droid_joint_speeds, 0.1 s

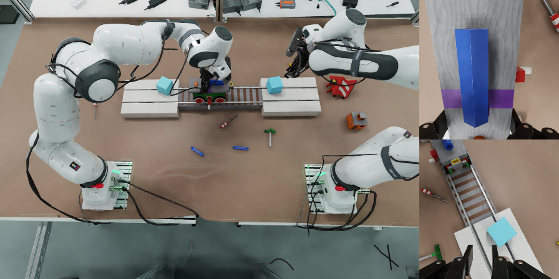R joints 39 -22 -14 -150 11 143 -49, 406 -301 262, 12 28 -95, 91 -41 -1, 29. L joints -34 32 -19 -97 21 113 26, 421 79 138, 0 27 -96, -100 -1 0, 77. Camera -248 14 1157, 36 2 -93, 1 -100 -2

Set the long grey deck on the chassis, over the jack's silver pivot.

[0.00, 0.00, 0.00, 0.00, 0.00, 0.00, 0.00, 0.68, 0.00, 0.01, 0.00, 0.00, 0.00, 0.01, 0.00, 0.58]
